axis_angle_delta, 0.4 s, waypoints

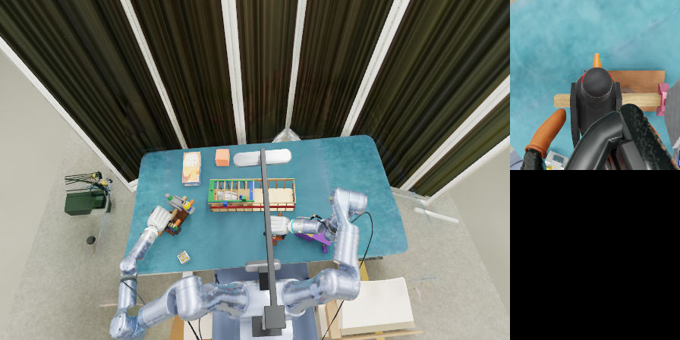R 261 -63 112, -55 19 -81, 33 94 -1, 15, tips -34 96 110, -57 109 137, -43 77 79, -57 76 66, -73 78 57. L 368 460 124, 11 12 -99, 86 -52 3, 65, tips 17 83 131, 33 143 143, 30 84 80, 44 81 69, 59 84 56. Camera -103 22 1354, 51 -1 -86, -6 -100 -2

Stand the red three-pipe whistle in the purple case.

right position: 0.0 -0.2 1.8; rotation: 0.64 -0.41 0.65 0.7; gripper: 0.0; little: 0.0 0.0 0.0
left position: 0.0 0.1 0.0; rotation: 0.37 0.35 -0.86 0.4; gripper: 7.1; thumb: 0.0 0.1 -0.1; index: 0.0 -0.1 0.0; little: 0.0 0.0 0.0
